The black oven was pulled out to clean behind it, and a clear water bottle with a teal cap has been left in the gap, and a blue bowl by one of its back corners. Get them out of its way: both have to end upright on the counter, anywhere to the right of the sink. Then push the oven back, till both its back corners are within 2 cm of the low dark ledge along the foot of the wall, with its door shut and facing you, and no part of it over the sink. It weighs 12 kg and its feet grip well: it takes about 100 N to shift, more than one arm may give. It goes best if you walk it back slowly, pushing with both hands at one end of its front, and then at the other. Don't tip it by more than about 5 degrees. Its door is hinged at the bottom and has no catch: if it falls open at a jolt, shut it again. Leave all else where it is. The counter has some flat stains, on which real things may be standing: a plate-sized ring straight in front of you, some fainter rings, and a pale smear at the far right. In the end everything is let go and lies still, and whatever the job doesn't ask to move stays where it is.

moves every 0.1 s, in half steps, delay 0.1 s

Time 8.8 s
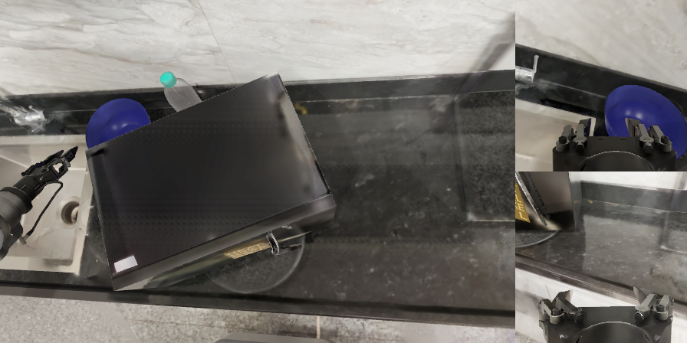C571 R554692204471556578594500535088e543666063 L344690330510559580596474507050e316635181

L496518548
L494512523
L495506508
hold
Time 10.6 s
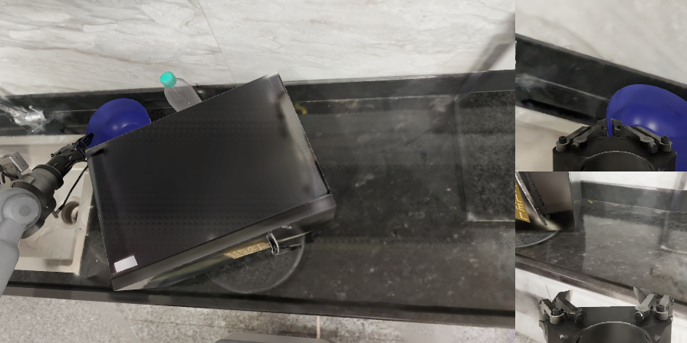C571 R554692204471556578594500535088e543666063 L347704343510559580596473508004e326640195

hold
hold
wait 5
L498490498
L494478498
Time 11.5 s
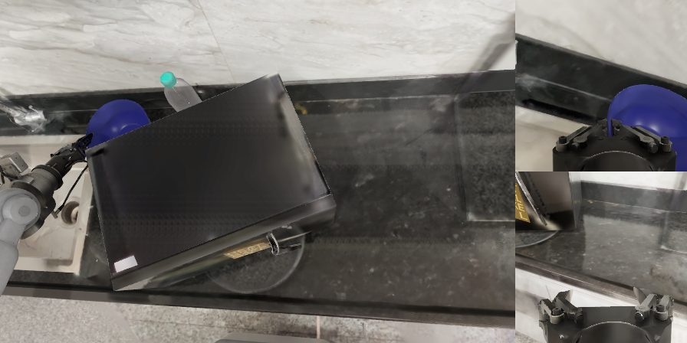C571 R554692204471556578594500535088e543666063 L346704342510559580596473508004e326639194

L488460497
L488446497
L492460501
L502478504
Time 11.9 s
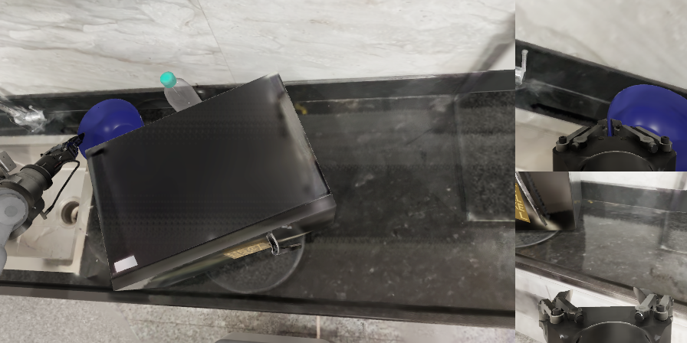C571 R554692204471556578594500535088e543666063 L343698341509559580596473509004e325638193

L508490503
L508492503
L508492503
L506492504
L504494502
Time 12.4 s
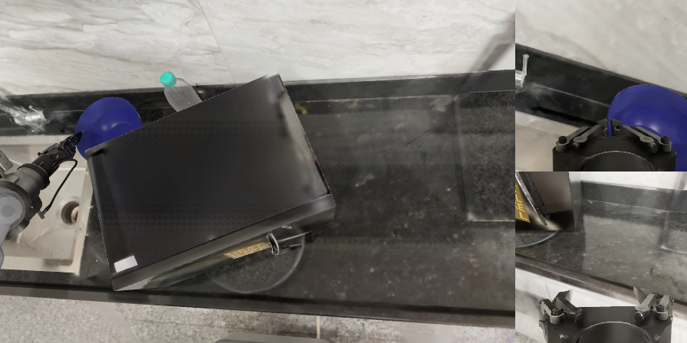C571 R554692204471556578594500535088e543666063 L344697341509559580596473509004e325637193

hold
hold
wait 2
L498488498
L496478496
